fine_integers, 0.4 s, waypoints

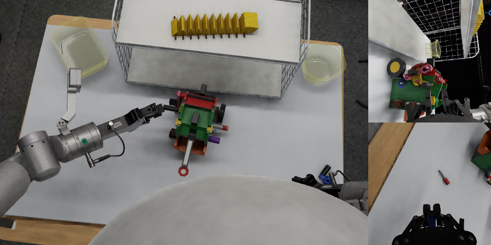R 270 -178 79, 6 61 -79, 82 42 39, 12. L 412 130 130, 55 -80 -25, 2 -29 96, 19. Camera 96 34 1021, 32 4 -95, 11 -99 0
26985,-17832,7938,-13068,-24238,-8742,1166,41173,12983,12991,18105,4159,5232,1880

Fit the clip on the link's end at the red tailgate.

26719,-13272,9107,-7114,-25603,-10566,0,39032,11425,16442,18724,-188,7635,1784
